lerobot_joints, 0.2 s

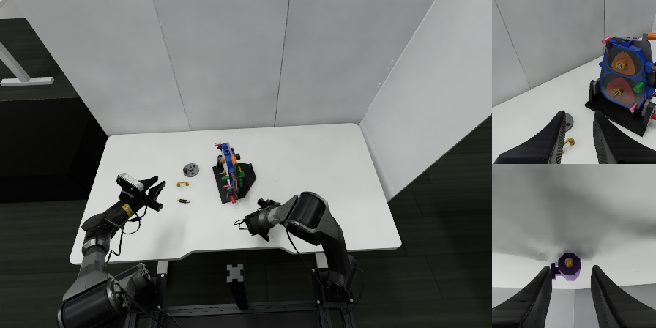R joints 60 117 -48 -60 57 -31, 267 -166 24, 51 -50 -70, 70 72 0, 34. L joints 27 57 -21 88 -54 -55, 278 245 237, 81 -49 -32, -55 -83 -13, 24. Camera -154 -43 970, 56 1 -83, -2 -100 -2
{"right_j1.pos": 59.7, "right_j2.pos": 117.3, "right_j3.pos": -47.5, "right_j4.pos": -59.8, "right_j5.pos": 57.0, "right_j6.pos": -30.9, "right_grip.pos": 34, "left_j1.pos": 26.7, "left_j2.pos": 57.2, "left_j3.pos": -21.1, "left_j4.pos": 88.3, "left_j5.pos": -54.0, "left_j6.pos": -54.5, "left_grip.pos": 24}

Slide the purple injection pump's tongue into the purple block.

{"right_j1.pos": 59.0, "right_j2.pos": 117.6, "right_j3.pos": -47.1, "right_j4.pos": -60.4, "right_j5.pos": 55.5, "right_j6.pos": -30.4, "right_grip.pos": 34, "left_j1.pos": 26.7, "left_j2.pos": 57.2, "left_j3.pos": -21.1, "left_j4.pos": 88.3, "left_j5.pos": -54.0, "left_j6.pos": -54.5, "left_grip.pos": 24}
